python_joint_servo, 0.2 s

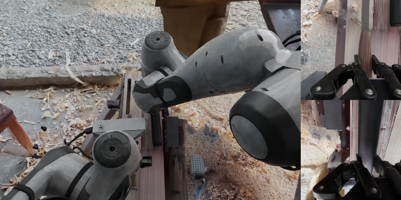R joints 44 18 -12 -124 -5 154 36, 527 -6 119, 23 3 -97, -2 100 3, 29. L joints -9 -46 -62 -169 -45 146 147, 236 60 154, 33 -2 -94, 6 -100 4, 29. Camera -113 -6 945, 60 1 -80, 2 -100 0
right.servo_j([0.775, 0.312, -0.206, -2.166, -0.092, 2.682, 0.629])
right.gripper.move(0.029)
left.servo_j([-0.156, -0.803, -1.088, -2.956, -0.777, 2.557, 2.559])
left.gripper.move(0.029)

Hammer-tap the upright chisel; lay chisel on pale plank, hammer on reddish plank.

right.servo_j([0.769, 0.309, -0.209, -2.142, -0.091, 2.699, 0.623])
right.gripper.move(0.000)
left.servo_j([-0.102, -0.743, -1.149, -2.947, -0.753, 2.573, 2.536])
left.gripper.move(0.000)
